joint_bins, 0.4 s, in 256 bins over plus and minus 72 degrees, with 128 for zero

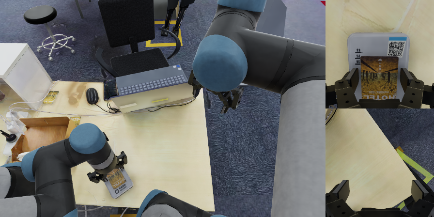R joints -204 -116 115 -89 -90 17, 336 -253 314, 1 0 -100, -65 -76 0, 85. L joints -247 -105 154 -139 -90 -103, 220 71 42, 0 -1 -100, 58 -81 1, 56. Camera 2 -115 742, 59 0 -81, -1 -100 -1

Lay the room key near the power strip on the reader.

128 128 128 128 128 128 255 128 127 128 129 128 128 141
